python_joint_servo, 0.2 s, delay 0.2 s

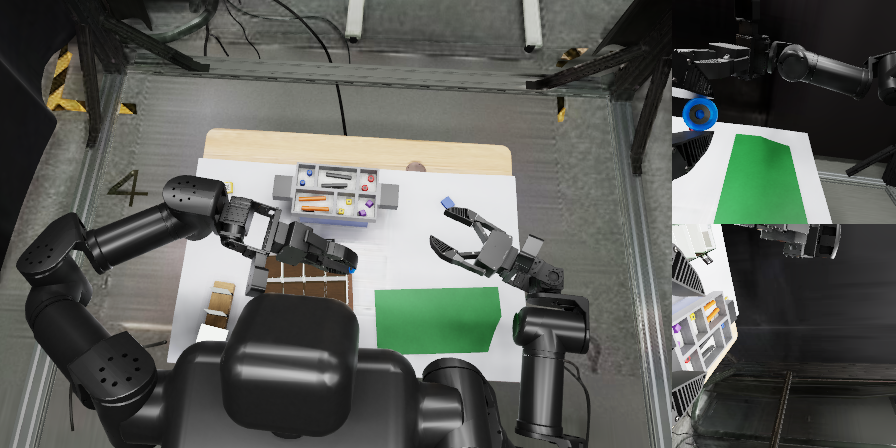R joints 22 -32 -24 -116 -35 9 68, 373 -254 208, 47 88 -7, 88 -47 0, 61. L joints -60 49 -78 -110 -17 -38 -21, 282 -74 209, -20 -92 -33, -13 36 -92, 28. Camera 11 -47 1252, 32 0 -95, 5 -100 1
right.servo_j([0.389, -0.563, -0.417, -2.018, -0.604, 0.150, 1.190])
right.gripper.move(0.061)
left.servo_j([-1.053, 0.856, -1.368, -1.926, -0.293, -0.665, -0.370])
left.gripper.move(0.028)

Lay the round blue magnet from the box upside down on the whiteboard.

right.servo_j([0.365, -0.463, -0.286, -1.975, -0.860, 0.104, 1.437])
right.gripper.move(0.050)
left.servo_j([-0.830, 0.614, -1.217, -1.653, -0.584, -0.834, 0.200])
left.gripper.move(0.015)
